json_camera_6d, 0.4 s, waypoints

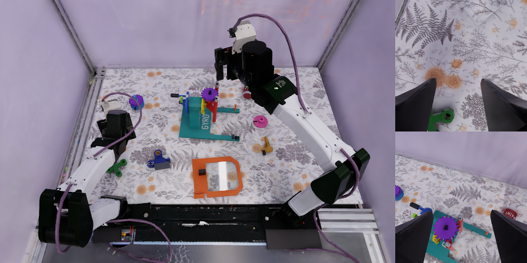R 95 -225 799, -32 -66 68, 94 -29 16, 75. L -308 5 986, -32 -31 89, 93 -29 23, 56. Camera 965, -1 -51 -86
{"right": {"position": [0.095, -0.225, 0.799], "rotation": [-0.092, -0.693, -0.715, 0.943, -0.292, 0.162], "gripper": 0.075}, "left": {"position": [-0.308, 0.005, 0.986], "rotation": [-0.188, -0.905, -0.382, 0.928, -0.291, 0.232], "gripper": 0.056}}

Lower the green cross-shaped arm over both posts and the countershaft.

{"right": {"position": [0.094, -0.222, 0.806], "rotation": [-0.101, -0.704, -0.703, 0.943, -0.293, 0.158], "gripper": 0.075}, "left": {"position": [-0.336, 0.051, 0.985], "rotation": [-0.321, -0.910, -0.262, 0.887, -0.385, 0.253], "gripper": 0.056}}
